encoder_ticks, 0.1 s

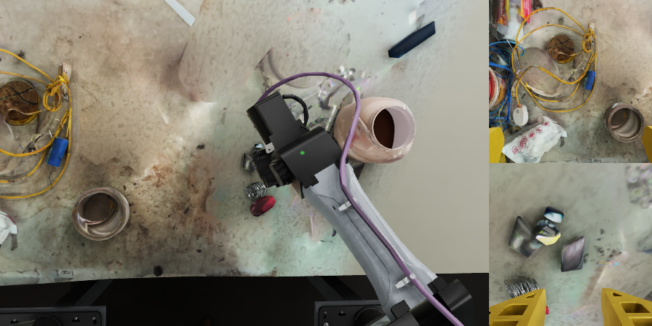R joints 30 114 86 -63 0 7, 317 -121 64, -1 0 -100, 40 -92 0, 34. L joints 12 78 98 -82 7 11, 282 347 308, 48 -2 -88, -3 -100 1, 93. Camera 299 6 860, 2 -8 -100, 0 -100 8
2394,3341,3028,1332,2046,2132,34,2184,2932,3161,1112,2129,2178,93

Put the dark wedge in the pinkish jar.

2395,3348,3024,1340,2050,2137,34,2184,2932,3161,1112,2129,2178,93
